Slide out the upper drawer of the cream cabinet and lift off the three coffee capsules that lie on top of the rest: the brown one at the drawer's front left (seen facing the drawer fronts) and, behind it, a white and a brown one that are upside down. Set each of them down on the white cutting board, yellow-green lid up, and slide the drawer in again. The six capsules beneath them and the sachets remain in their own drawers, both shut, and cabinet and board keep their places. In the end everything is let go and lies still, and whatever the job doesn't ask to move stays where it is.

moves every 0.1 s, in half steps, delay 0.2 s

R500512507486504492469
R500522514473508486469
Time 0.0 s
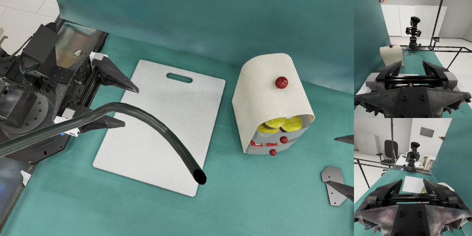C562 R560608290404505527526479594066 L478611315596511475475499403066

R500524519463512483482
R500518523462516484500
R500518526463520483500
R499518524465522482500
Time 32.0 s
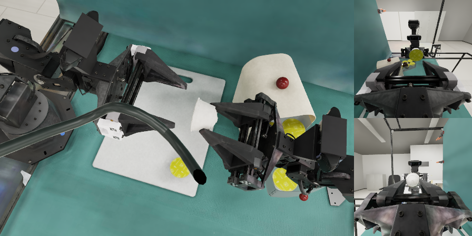C562 R510595302415453522526498597041 L499597308597505475475501403066

R504482510501502506490 L499484494
R504482510503502505490 L499484494
R504484510 L497486495
R504486507 L498490497
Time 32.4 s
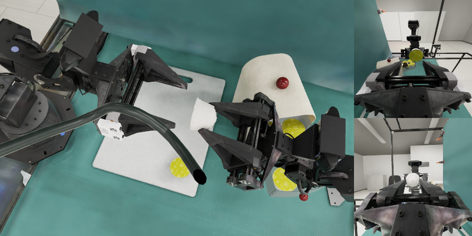C562 R510594302415452522526499597041 L500596308597505475474502403066

R503490505 L497492499
R503492501 L498494501
R502492499 L500496500
R503494501
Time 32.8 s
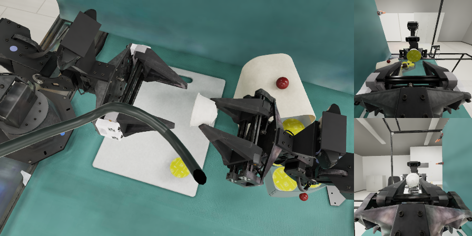C562 R510593303416451522526498596041 L499595307596504474474501403066

R503496501
R502496499
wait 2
L505500497
L507496493
L510494489
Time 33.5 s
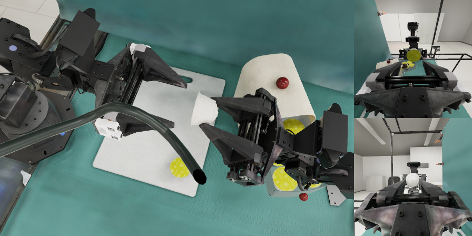C562 R510593303416451522526498596041 L499595307597504474474501403066

L511494488
L517496489
L521498492
L517500497
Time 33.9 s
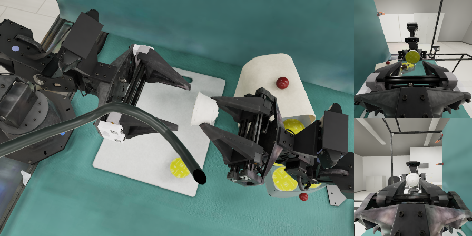C562 R510593303416451522526498596041 L501594305596504474474502404066

L515500498
L515498498
L513498499
L513500499
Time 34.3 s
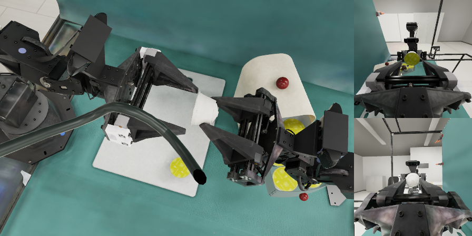C562 R510593303416451522526498596041 L504594304596504474474502404066

L513498499
L512498500
L507498500
L505498504
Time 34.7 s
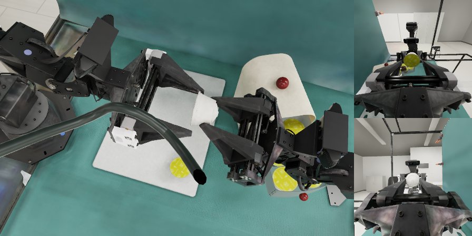C562 R510593303416451522526498596041 L506594303596504474474502404066

L505498504
L502498503
L502498503
L502498503
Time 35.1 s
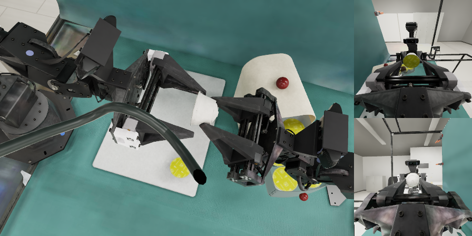C562 R510593303416451522526498596041 L506594303596504473473502404066

L500498504
hold
hold
hold
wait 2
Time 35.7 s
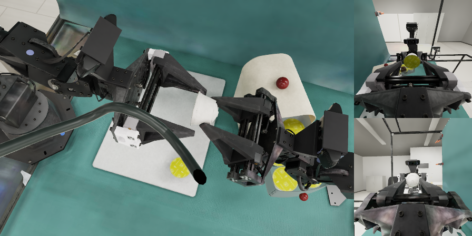C562 R510593303416451522526498596041 L507594303596503474474502404066

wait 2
L500500500500500500476
L500500500500500500476
L500500500500500500486
L500500500500500500492
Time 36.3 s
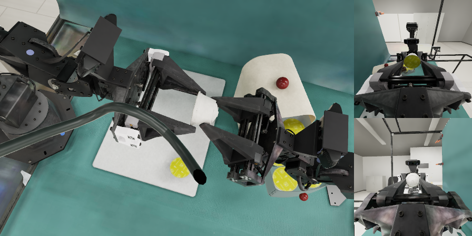C562 R510593303416451522526498596041 L507594304596503474474502404050

L500500500500500500492
L500500500500500500492
R500500500500500500514
R500500500500500500512
R500500500498500501508
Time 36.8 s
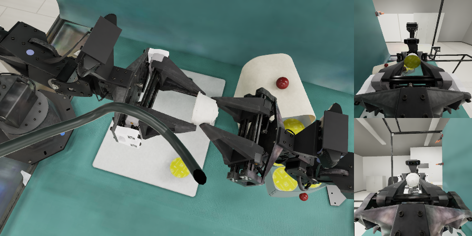C562 R510593303416451522526498596043 L507594304596503474474502404050

L499500498
hold
hold
R514502496496498490500 L473508510503502508490
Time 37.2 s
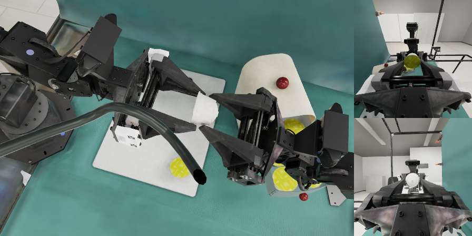C562 R510593303416450522527498596051 L507594304597504474474501403050

R530504491491496482500 L447518521504502514490
R538504488488494477500 L432522531506500517490
R543514490486494473500 L449548539507496526490
R545522493485496469500 L467572542508494535490
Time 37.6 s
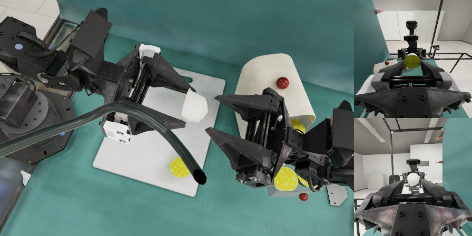C562 R514592302412458522524500597051 L500594306596509473473501404050

R536522494489496474500 L483568537507492531490
R536528497489498474500 L488572538507492531490
R538536497485498469500 L488578538508490535490
R531532500487500475500 L490566532506492529490
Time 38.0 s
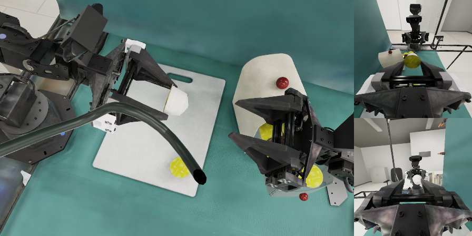C562 R521594300406473522522504597051 L496603313594526478477500403050

R535538499488502472500 L489570535507492531490
R543548497484502467500 L488578538509490537490
R532538499487502475500 L490564530505492530490
R535542499488504472500 L490566532506490532490
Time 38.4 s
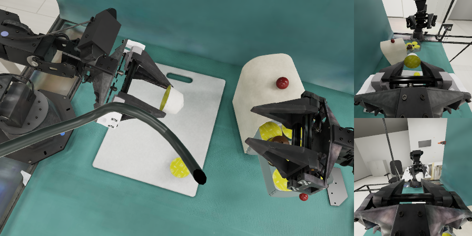C562 R528598300403490524523508597051 L494613319589543484482501402050

R544548499484506467500 L489572535504490537490
R554554497481508462500 L489580542504488545490
R557558497483510461500 L490576544504486545490
R556560498483510461500 L489568540504486545490
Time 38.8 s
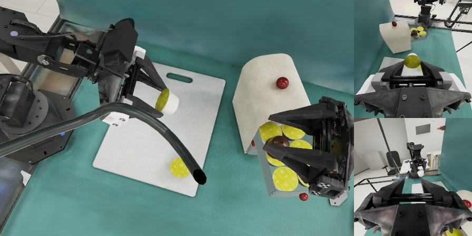C562 R536603299404508527528512595051 L492625325578562491488500401050

R554558499482512459500 L489566540503488543490
R548554501482514459500 L489564540501488544490
R540554503484514458500 L489564540501486544490
R530546507487514461500 L490562537501488544490
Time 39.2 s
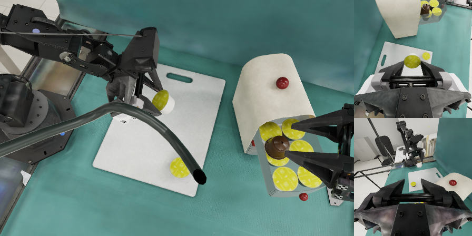C562 R547612300411532532538515591051 L490637332559581498496500400050

R522540510488514462500 L489560535500488545490
R512538516489514464500 L489558535499486543490
R505538520489514464500 L488556538499486543490
R496538524488516462500 L489556535499488543490
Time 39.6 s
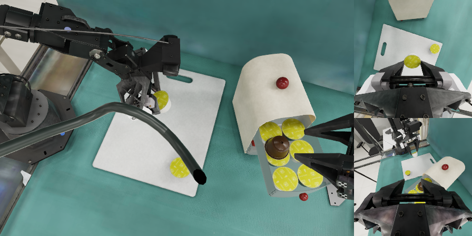C562 R553619302424553537550513585051 L488648338535593502503500400050

R493538526488518462500 L487556536497488544490
R491536527491518463500 L489552531497488544490
R489534524492514465500 L489548528498488542490
R488524515496508474500 L492532517499492529490
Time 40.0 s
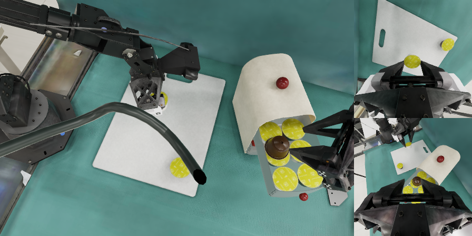C562 R554625307442570540562506578051 L487658344509600502510501401050

R489524509499504487500 L494526509500496514490
R490524506 L496526505
R489524505 L496526505
R492528505 L493526504
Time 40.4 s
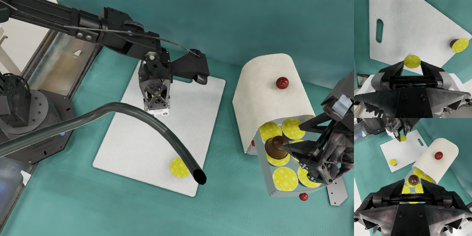C562 R553629309450576542566502575051 L486663346497600502513502401050

R496528505 L488524503
R497528507 L485524502
R497528507 L484524501
R500528507 L485522502
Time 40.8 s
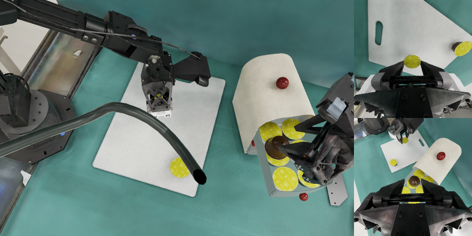C562 R552631309449576541565502576051 L487667347498600502514502401050

R499526506 L485520502
R499520506 L484514501
R499518503 L485510498
R499516503 L486506500
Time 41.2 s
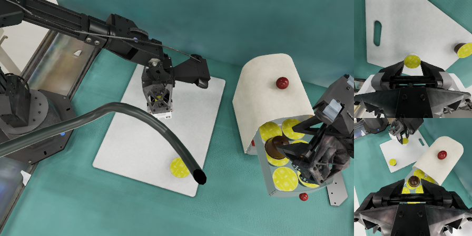C562 R552633310449576541565502576051 L487669347498600502514502401050

R502516503 L483506499
R499514503 L486506500
R499512503 L486506500
R498506501 L490504499
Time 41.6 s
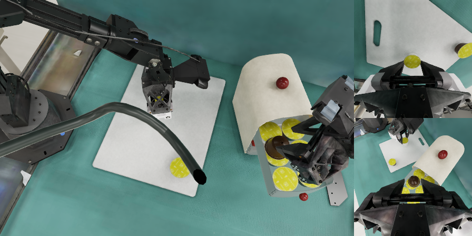C562 R552634310450576541565501576051 L487669347498600502514502401050

L493502500
L494500499
hold
hold
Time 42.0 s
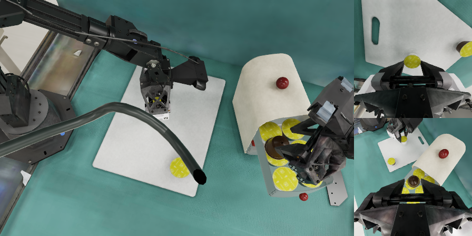C562 R552635310451577541565501576051 L486670347496600502514502401050

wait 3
R502514503 L502504499
R502526503 L501510502
R502528503 L502512499
R502526503 L500514500
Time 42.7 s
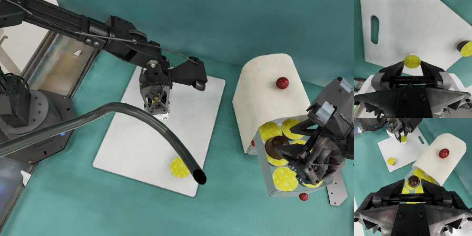C562 R552637310451577541565501576051 L485670347497600502514502401050

R501522502 L500516500
R501520502 L500516500
R501514502 L500514500
R503514501 L499514498
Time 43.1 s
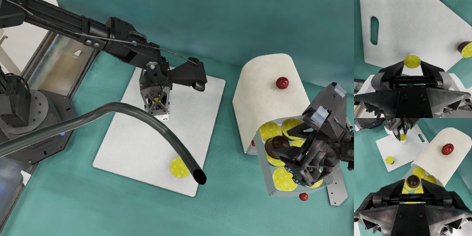C562 R551640311451577541565501576051 L486672347497600502514502401050

R502516499 L497514499
R502512499 L498512501
R502510499 L497512499
R501508502 L499510498
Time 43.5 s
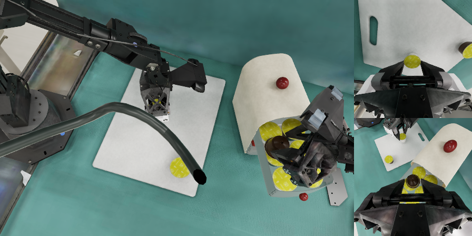C562 R552643311451577541566501576051 L486673347497600502514502401050

R500506500 L497510499
R502506499 L500510500
L498510501
L497506499
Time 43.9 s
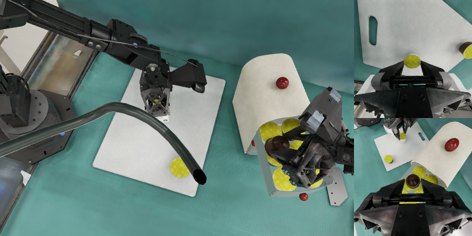C562 R552643311451577541565501576051 L486673347497600502514502401050

hold
hold
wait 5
R500500500500500500480 L500502500498500501516
R500498500500500500480 L500502500500500500516
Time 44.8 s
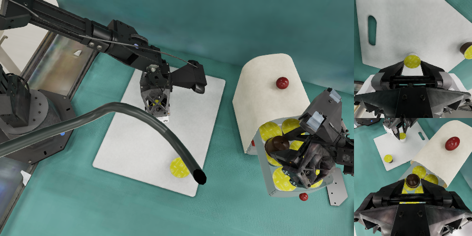C562 R552644311451577541565501576051 L485674347497600502514502401050

R501500502500500500489 L500500500500500500511
R500500500500500500491
R499498498500500500491
R500500500500500500491 L503496501
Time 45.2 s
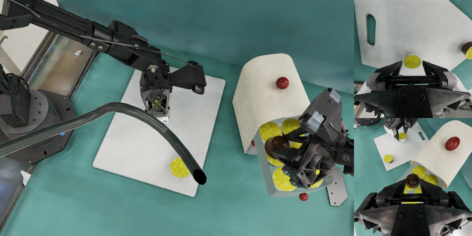C562 R552644311451577541565501576041 L485674347496600502513502401065

L502496499
R497478499 L502468499
R492456498 L503440498
R489444490503492517490 L509426485501504483500
R485436483507484534490 L517424475500508467500
R487440480509482541490 L516428464501514457500
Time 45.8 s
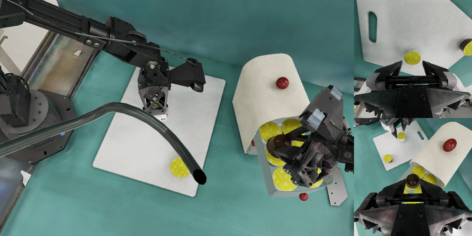C562 R552640311450577541565501576041 L484668347497600502514502401065

R495446480509484541490 L509436457501516457500
R486446481512482542490 L509440454501516457500
R478444483514482541490 L507440455500516458500
R471446487515484540490 L507440455500516458500
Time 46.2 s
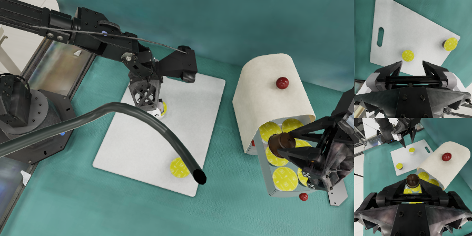C562 R550630306429559538554512583041 L486656341523597502507500400065

R468450490515484540490 L507440455500516458500
R458450493515482540490 L508440453499516456500
R453450496517484539490 L509438454499516456500
R446452496517486539490 L508436453497516457500
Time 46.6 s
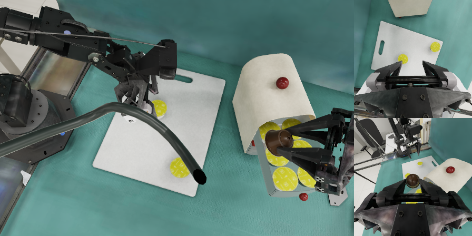C562 R544620304413536534542516589041 L487645334547588498498499400065

R443450500515488540490 L508436453497516457500
R441448499516488542490 L509434450497516457500
R439442500519490542490 L508434448497516457500
R439436500520492544490 L508432448495516458500
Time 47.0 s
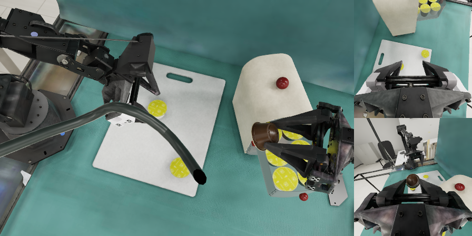C562 R536613304405512529530515594041 L488634327568573492490499401065

R439436496522494543490 L509430447495516458500
R439436493522494543490 L510428449495516461500
R441438492519496542490 L509428447495516461500
R461454494515498531490 L506452461495512473500
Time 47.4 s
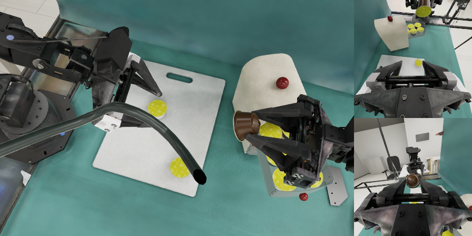C562 R526605305404486525524509597041 L489621319583553483480500402065

R464456492514500529490 L510450463495510473500
R461452494517500534490 L514442463493510469500
R467458492514500529490 L510450468496508474500
R471462492512500528490 L517444471494506475500
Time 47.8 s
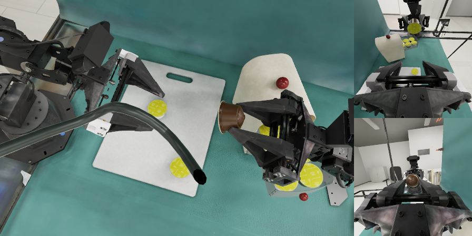C562 R519598305409466523523504597041 L491612313590536477475501403065

R471464492512502528490 L523438472493504474500
R471460492512502528490 L527428471492504472500
R480470491508502521490 L521446477495504480500
R485472491508502516490 L521452485497502483500
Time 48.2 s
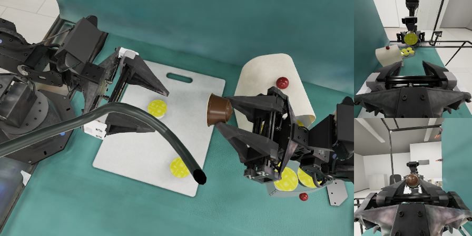C562 R515594305415452522524501597041 L493603309594522473473501404065

R486474492508502516490 L522454486497500483500
R486476490508500516490 L522452486497500483500
R489476490505500516490 L520458487496500486500
R490478492505500511490 L519464488497500488500
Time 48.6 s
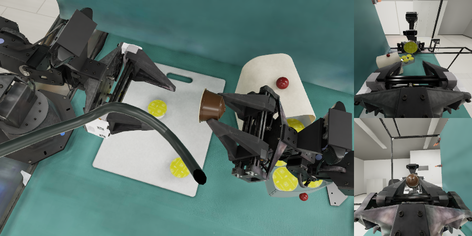C562 R512592305420444521526499597041 L495597308595513473473502404065

R492480491505500511490 L516466488498500489500
R494480490505500511490 L516468488498500489500
R494480490504500510490 L514472489496502490500
R493480488504500510490 L515470490496500490500
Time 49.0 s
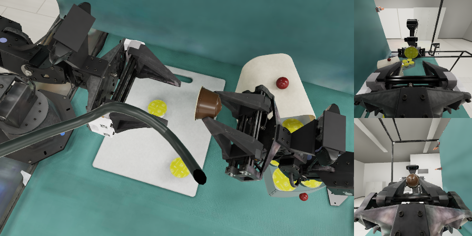C562 R511591305423440521526499596041 L497593307596508474474502404065

R494482490504500510490 L513474490499500491500
R496482490503500508490 L511478491499500494500
R499482491 L508484490
R499486491 L506484491
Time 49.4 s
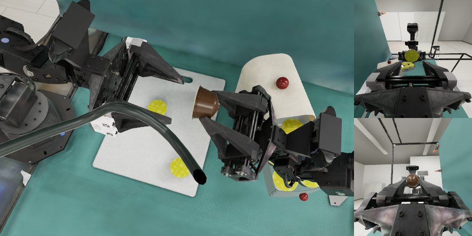C562 R510591305425438520527499596041 L498591307597505475474501403065

R498486489 L506486491
R499486491 L508488490
R499486491 L505490492
R500490493 L502494496
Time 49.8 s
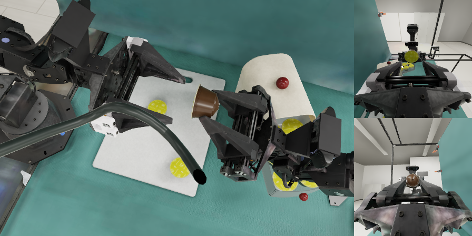C562 R510590304425437520527499596041 L499590306597504474474501403065

R501494497 L502496499
R503494501
R503494501
R503494501
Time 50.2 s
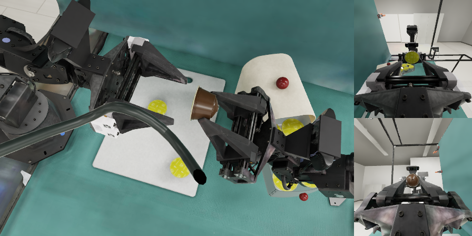C562 R510589303425436520527499596041 L499589306596503474474502404065

R502494499
R502496499
hold
hold
L512502500
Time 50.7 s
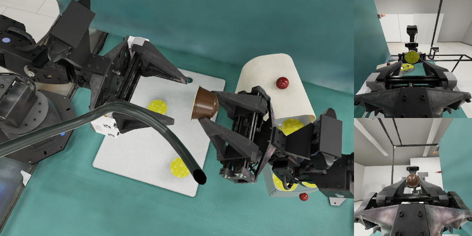C562 R510589303426436520527499596041 L499589306596503474474502404065

L521502496
L521500496
L520498497
L519500500
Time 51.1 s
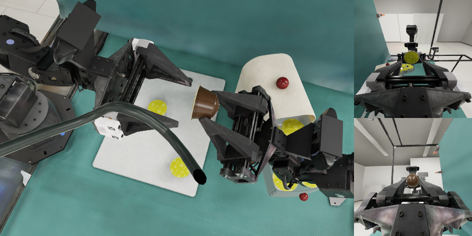C562 R510589303426436520527499596041 L502590304596504473473501404065

L517500501
L515498502
L515498502
L514498503
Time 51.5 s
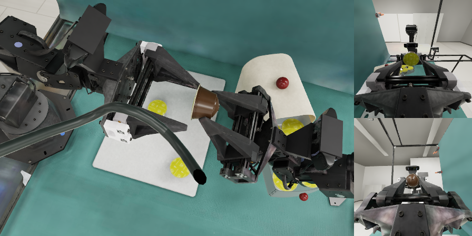C562 R510589303426436520527499596041 L504590304596504473473501404065

L509498504
L506496506
L503498505
L501498506
